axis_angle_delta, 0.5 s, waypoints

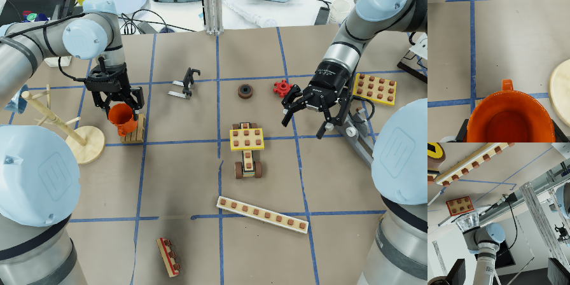R 461 -195 227, -81 53 -25, -59 -71 38, 86. L 599 285 87, -49 6 -87, 8 100 3, 77. Camera 177 -20 802, 42 4 -91, -2 -100 -5

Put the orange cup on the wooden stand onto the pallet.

right position: 0.0 0.0 0.0; gripper: 8.6
left position: 0.1 0.0 -0.6; rotation: -0.14 -0.19 0.97 0.2; gripper: 3.7
